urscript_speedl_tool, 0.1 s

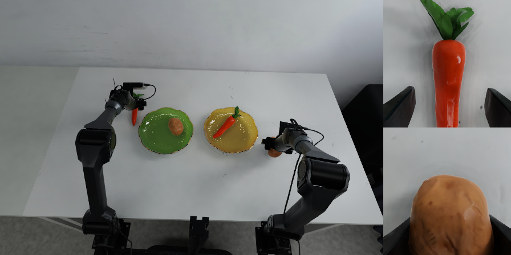R 379 891 451, 7 95 29, 98 0 -22, 59. L -260 878 659, 0 88 47, 100 0 1, 65. Camera 935, 1 85 53, 100 -2 0

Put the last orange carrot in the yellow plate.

speedl(in_tool([0.023, -0.096, -0.101, 0.06, -0.02, -0.02]), a=5) # right
rq_move(207) # right
speedl(in_tool([-0.005, -0.003, 0.040, 0.00, 0.00, 0.00]), a=5) # left
rq_move(86) # left
